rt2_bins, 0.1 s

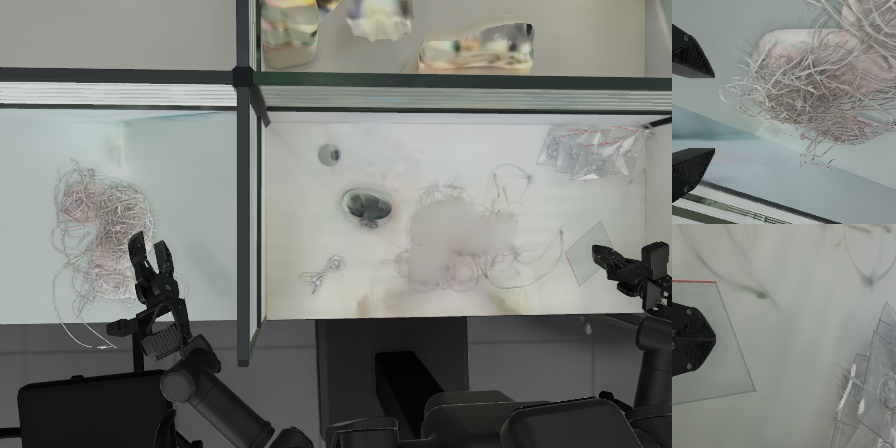R 285 -434 37, 43 16 -89, 34 -94 0, 0. L 326 681 97, 82 30 -48, 35 39 85, 66. Camera 378 314 1162, -2 -6 -100, -1 -100 6

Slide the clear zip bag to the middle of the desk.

0 128 127 126 128 128 128 255 129 129 139 140 139 117 74
